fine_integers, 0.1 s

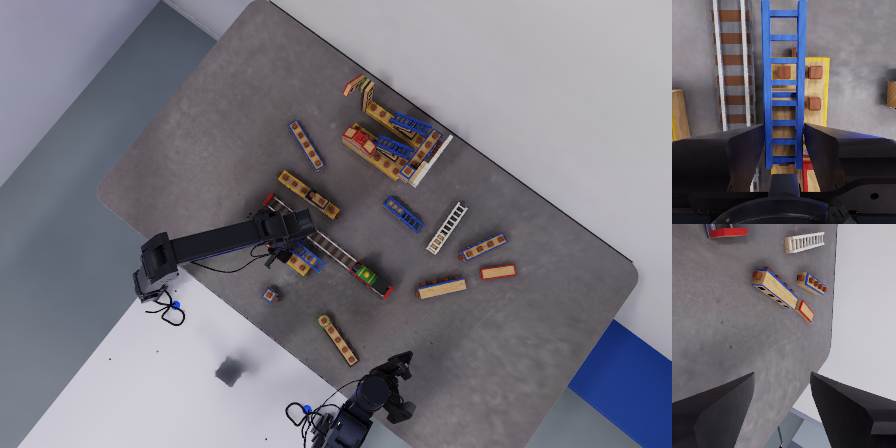R 271 -329 183, 79 -18 -58, 58 -9 81, 46. L 326 60 85, 0 -16 -99, -100 2 0, 31. Camera 296 -116 1526, 10 9 -99, 61 -79 -1
27136,-32860,18283,17654,14582,7120,4568,32604,6040,8455,21188,-21534,1760,3125

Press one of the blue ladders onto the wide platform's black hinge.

27135,-32860,18279,17657,14611,7118,4554,32605,6040,8456,21186,-21531,1761,0
